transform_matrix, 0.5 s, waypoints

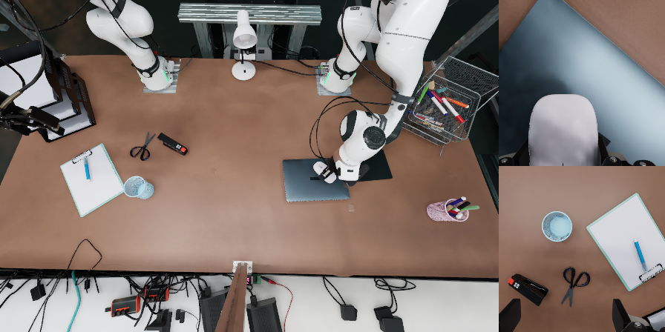R 582 -533 456, -1 -2 -100, 2 -100 2, 89. L 568 381 71, 2 -4 -100, 67 -74 4, 62. Camera 832 30 931, -32 0 -95, -1 100 0
right matrix: 1.000 0.016 -0.006 0.582 0.016 -1.000 -0.022 -0.533 -0.006 0.022 -1.000 0.456; gripper: 0.089
left matrix: 0.740 0.673 0.018 0.568 0.673 -0.739 -0.043 0.381 -0.015 0.044 -0.999 0.071; gripper: 0.062

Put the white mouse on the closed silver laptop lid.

left matrix: 0.728 0.686 0.001 0.584 0.686 -0.728 0.004 0.352 0.003 -0.002 -1.000 0.026; gripper: 0.023
